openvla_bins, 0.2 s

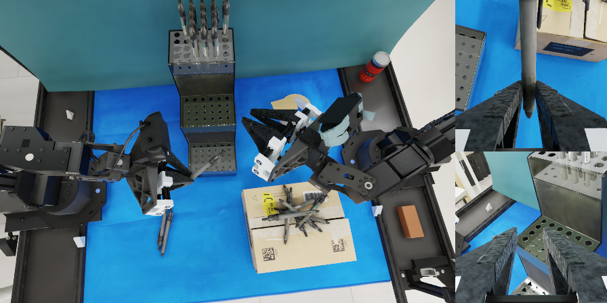R 44 -60 440, -76 -57 33, 65 -62 43, 21. L -81 54 512, 72 20 67, 24 83 -51, 8. Camera 779, 0 -29 -96

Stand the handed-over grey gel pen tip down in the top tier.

132 139 122 129 118 129 123 125 112 112 150 145 132 0
